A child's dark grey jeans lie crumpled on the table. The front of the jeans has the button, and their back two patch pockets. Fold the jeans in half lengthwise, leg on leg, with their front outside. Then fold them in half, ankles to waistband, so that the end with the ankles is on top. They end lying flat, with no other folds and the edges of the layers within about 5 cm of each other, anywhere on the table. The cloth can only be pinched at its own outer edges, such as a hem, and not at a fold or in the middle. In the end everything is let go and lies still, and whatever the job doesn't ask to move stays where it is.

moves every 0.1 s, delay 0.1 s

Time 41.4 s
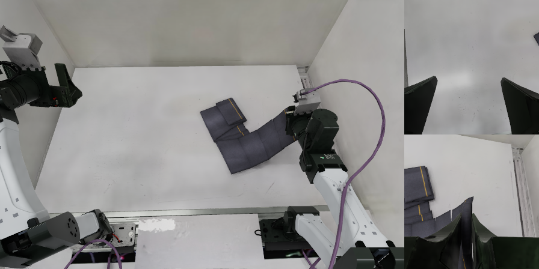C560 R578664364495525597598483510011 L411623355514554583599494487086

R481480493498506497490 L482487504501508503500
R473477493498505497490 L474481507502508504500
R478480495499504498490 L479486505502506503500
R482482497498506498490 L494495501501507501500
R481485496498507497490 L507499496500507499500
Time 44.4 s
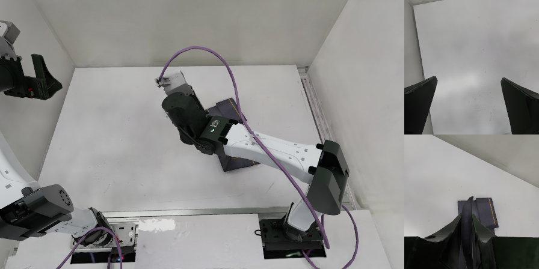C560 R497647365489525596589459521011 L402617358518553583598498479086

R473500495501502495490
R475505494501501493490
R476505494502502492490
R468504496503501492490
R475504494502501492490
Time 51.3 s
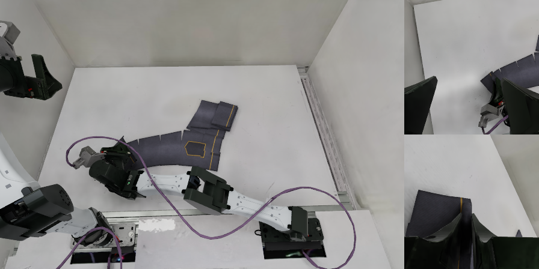C560 R428701355464517592550421535011 L401618358518554582598499479086

R483499486500491500490
R485499487500492500490
R487499488500493499490
R488499489500494499490
R489499489501494499490
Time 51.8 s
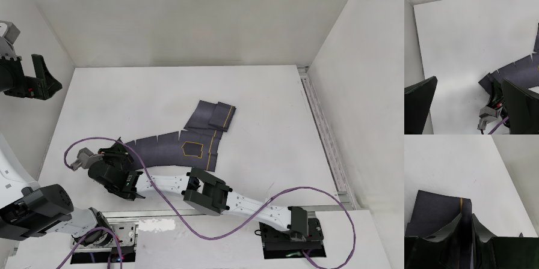C560 R426701354460517590550422537011 L401618358518554582598499479086

R489499489501494499490
R491500490500495499490
R493500492500496500490
R496500497
hold
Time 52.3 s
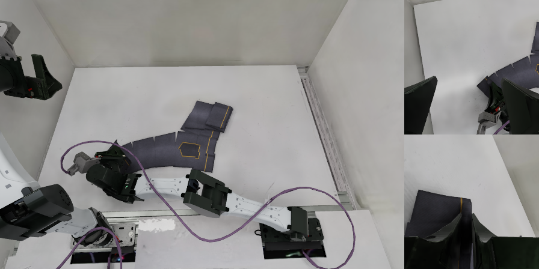C560 R423702351456518588547421539011 L401618358518554582598499479086

R501499503
R502499504
R502499504
R502499503
R502499503
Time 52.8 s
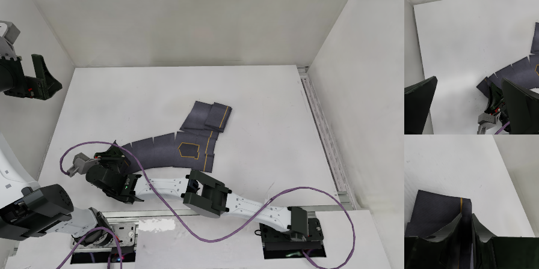C560 R422701351455518588546421540011 L401618358518554582598499479086

R502500503
R502500503
R502501503
R502501502
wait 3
R514486503496504506490
R528470506492508511490
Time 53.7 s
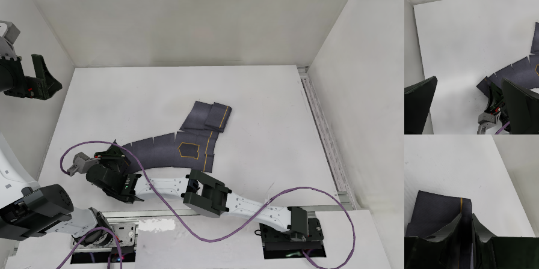C560 R422701351455517588547421540011 L401618358518554582598499479086

R539452509488512517490
R526434509492511520490
R513429509496509520490
R519433508495510520490
R533446508492512518490
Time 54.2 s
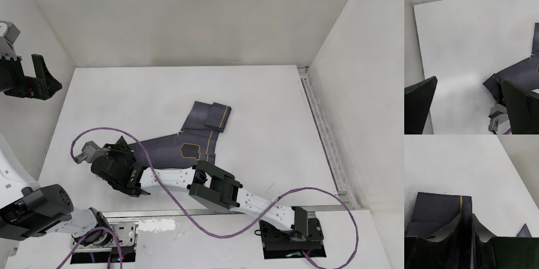C560 R431695354460522589559432543011 L401618358518554582598499479086

R544446508489514520490
R547434509488515524490
R536439510492513521490
R537440510492513522490
R538449507492512521490
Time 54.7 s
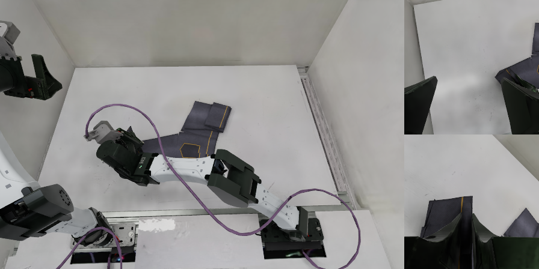C560 R443681356465524591577452542011 L401618358518554582598499479086

R546455506490513520490
R548448506490513523490
R547440507490513526490
R549439509491513528490
R550444508491512528490
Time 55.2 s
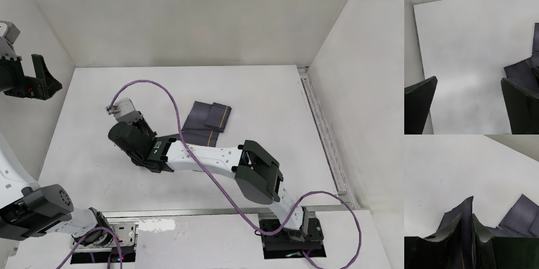C560 R455669358471526592590475536011 L401618358518554582598499479086

R550453505491511527490
R549460503491510526490
R548463503492509526490
R548464503493509526490
R545466503494509524490
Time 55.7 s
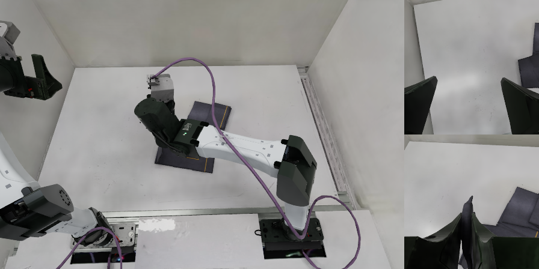C560 R473652363476526594597512522011 L401618358518554582598498479086

R541467502495508522490
R530477500497506511490
R521488498499504501490
R510499496500502488490
R505506496501501479490
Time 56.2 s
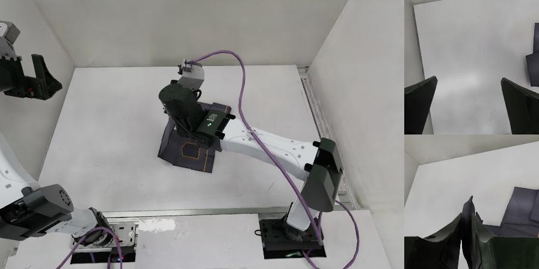C560 R483644366479524595594532513011 L401618358518554582598498479086

R501508496503500473490
R497510496504500469490
R497512495505500467490
R498510496506500466490
R497511497507500467490
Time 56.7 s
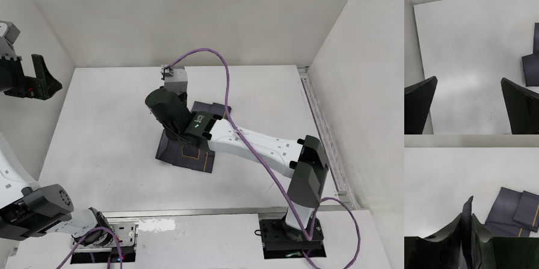C560 R481649365483528595598509515011 L401618358518554582598498479086

R495512497507499467490
R492515497508499467490
R488516496508498468490
R486516496509498469490
R483514497510498470490
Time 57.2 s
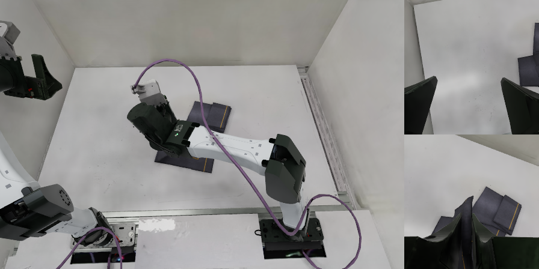C560 R476660364489528595592468521011 L401618358518554582598498479086

R482512497511498471490
R481512498511497472490
R479513497511497474490
R476515496511497476490
R479509496510498482490
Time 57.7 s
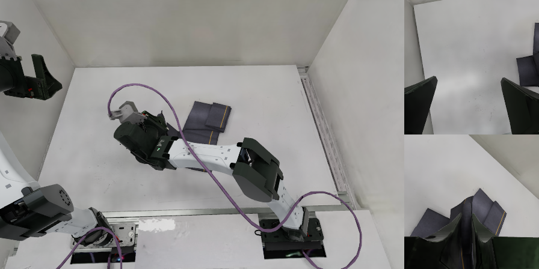C560 R469671364490525596575439524011 L401618358518554582598498479086

R478510495510498484490
R477511495509498486490
R474513496510498486490
R481507496508499490490
R481510494507499491490
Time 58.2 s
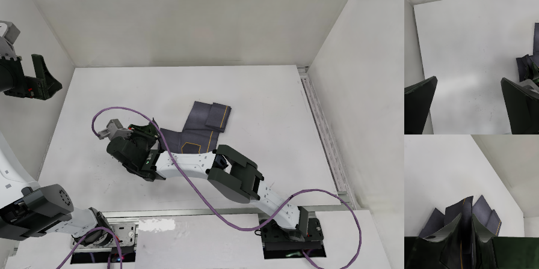C560 R459684363488520597556421523011 L401618358518554582598498479086

R480510493506499492490
R476510494506499494490
R476517492505498495490
R479519491504498496490
R482516491503499498490
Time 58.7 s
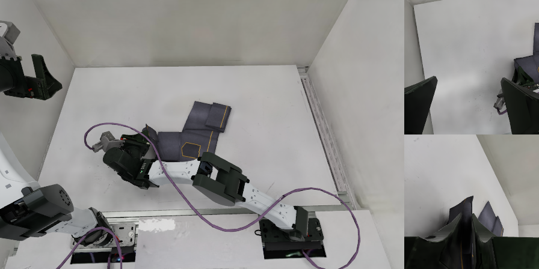C560 R452693363485517597548415522011 L401618358518554582598498479086

R486505493503499500490
R488502494
R490501494
R489502494502500502490
R490504493
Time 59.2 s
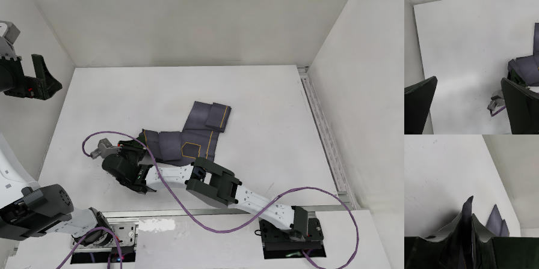C560 R447701362483516597546414522011 L401618358518554582598498479086

R491503493501499500490
R491502494
R491501494
R491501494501499501490
R492501494
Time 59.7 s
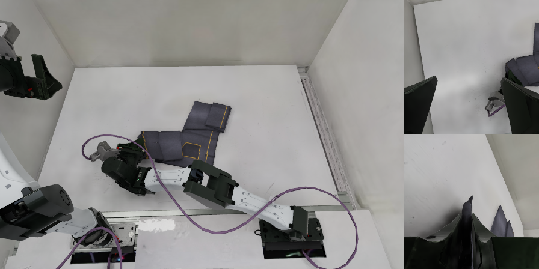C560 R445704361482515597546414522011 L401618358518554582598498479086

R494498494
R494496494
R494494495
R494494495
R494494495
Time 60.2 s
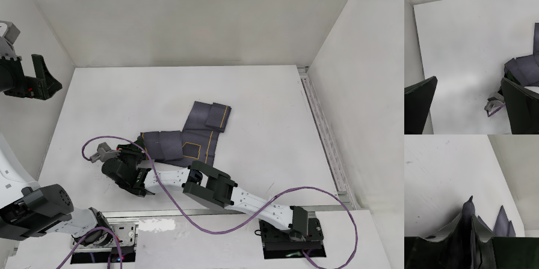C560 R444705361482515597546414522011 L401618358518554582598498479086

R496495495
R498497496
R500499498
hold
R502499502
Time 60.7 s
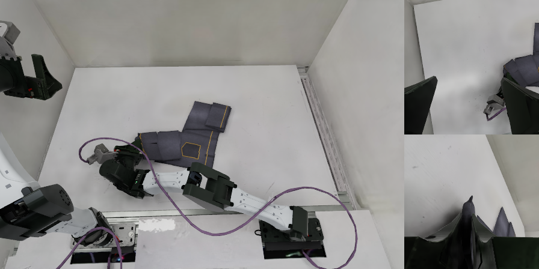C560 R442704359480514597547414522011 L401618358518554582598498479086

R502500502
R502500501
R502501501
R502501501
R502501501
R502501501
R502501501
R502501501
R501501501
R501501501500500499529 L500499500500500500460
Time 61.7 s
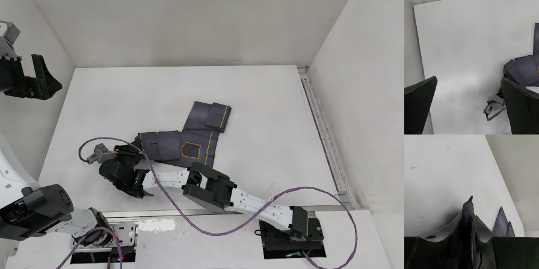C560 R442704359481514597547414522011 L401618358518554582598498479086

R500500500500500500529 L500499500500500500460
R497496499499499502526 L500499500500500500464
R494492498498499503500 L500500500500500500491
R489482495495497509500 L500499500500500500495
R485471493492495515500
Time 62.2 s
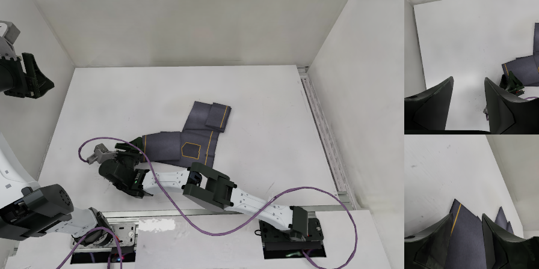C560 R442703359481515597546414522039 L401618358518554582598498479040

R491465491489495520500
R498453490487496525500
R511440490486500529500
R522437492485504532500
R519451495488504526500
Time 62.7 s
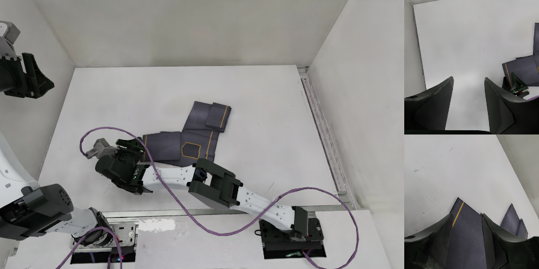C560 R444698357478523595559426532039 L401618358518554582598498479040

R524464496488505523500
R530475497486505521500
R529487497488504515500
R532477497488505518500
R532467497488506522500
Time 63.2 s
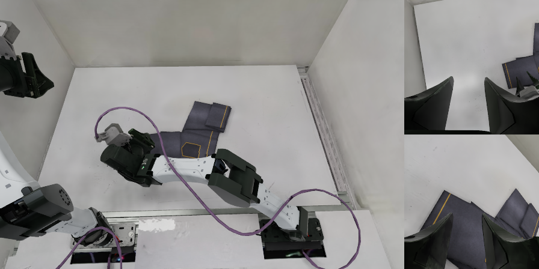C560 R453688355479530593576445535039 L401617358518554582598499479040

R529471495489504519500
R531471496491504518500 L513508504
R533477497492504516500 L525515507501501500500
R540486496491504513500 L535523510502500500500
R529488497493503510500 L527513507504499501500
